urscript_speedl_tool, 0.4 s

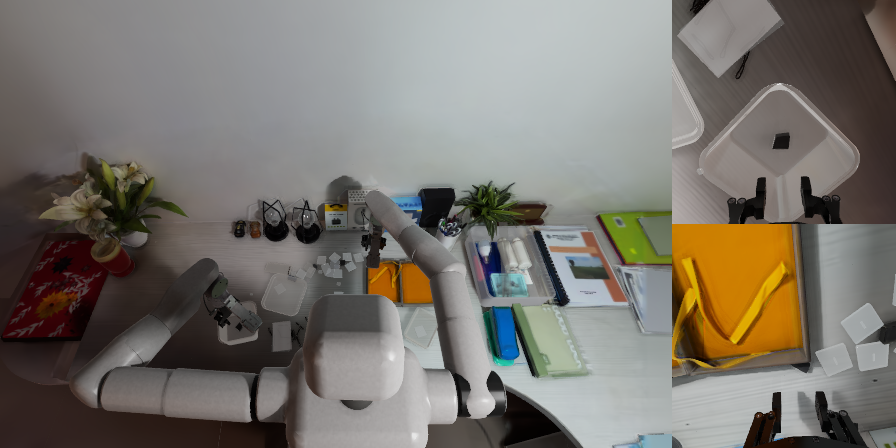R 132 1175 713, -2 100 5, -99 -3 14, 33. L -340 1140 435, 0 100 -1, -55 0 -84, 34. Camera 1234, 0 82 57, 100 0 0

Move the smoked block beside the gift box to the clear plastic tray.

speedl(in_tool([0.000, -0.001, 0.013, 0.00, 0.00, 0.00]), a=5) # right
rq_move(136) # right
speedl(in_tool([0.000, -0.002, 0.001, 0.00, 0.00, 0.00]), a=5) # left
rq_move(132) # left
